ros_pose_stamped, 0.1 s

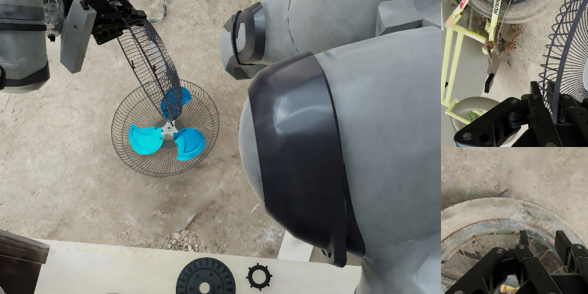R 540 -124 251, 1 -1 -100, 88 48 1, 36. L 612 192 387, 45 -69 -57, -32 47 -82, 14. Camera 65 -61 989, 39 9 -92, 7 -100 -6
right_pose: {position: {x: 0.5404, y: -0.1241, z: 0.2513}, orientation: {x: 0.511, y: 0.859, z: -0.001, w: 0.009}}
right_gripper: {position: 0.0361}
left_pose: {position: {x: 0.6117, y: 0.1915, z: 0.3874}, orientation: {x: -0.257, y: 0.848, z: -0.445, w: 0.128}}
left_gripper: {position: 0.0138}

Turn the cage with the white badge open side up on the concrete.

right_pose: {position: {x: 0.4735, y: -0.1551, z: 0.3082}, orientation: {x: 0.512, y: 0.857, z: 0.022, w: 0.057}}
right_gripper: {position: 0.0359}
left_pose: {position: {x: 0.6271, y: 0.2233, z: 0.3724}, orientation: {x: -0.274, y: 0.890, z: -0.352, w: 0.094}}
left_gripper: {position: 0.0000}
